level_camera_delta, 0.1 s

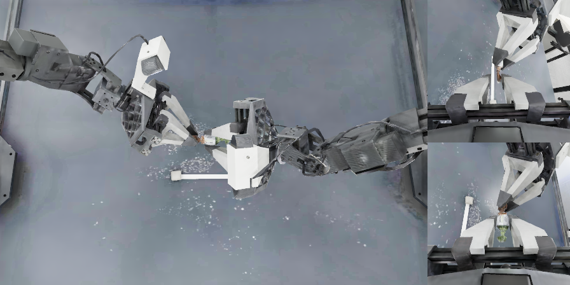R -1 686 215, -79 53 29, -4 -52 85, 20. L -54 690 223, 79 51 -32, 1 -55 -84, 18. Camera 788, -1 96 29, 100 1 0

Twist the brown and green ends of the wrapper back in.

R500500500500500500494 L506493503501499498499
